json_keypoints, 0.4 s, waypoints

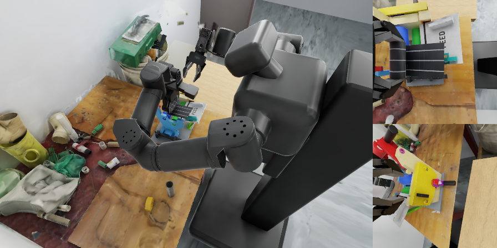R 353 -222 234, 10 63 -77, -98 -7 -18, 45. L 359 -38 213, 0 -2 -100, 3 100 -2, 70. Camera -1 540 1028, 25 -52 -82, -90 -44 0
{"right": {"points": [341.7, -297.0, 326.6, 385.0, -219.2, 240.0, 321.7, -224.0, 228.1]}, "left": {"points": [359.7, -35.7, 333.4, 360.5, 7.5, 212.7, 357.9, -82.8, 214.1]}}

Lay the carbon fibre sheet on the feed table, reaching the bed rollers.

{"right": {"points": [341.7, -296.9, 326.7, 385.0, -219.1, 240.0, 321.9, -224.0, 228.1]}, "left": {"points": [360.5, -59.8, 322.4, 355.4, -17.1, 202.0, 358.2, -104.6, 202.8]}}
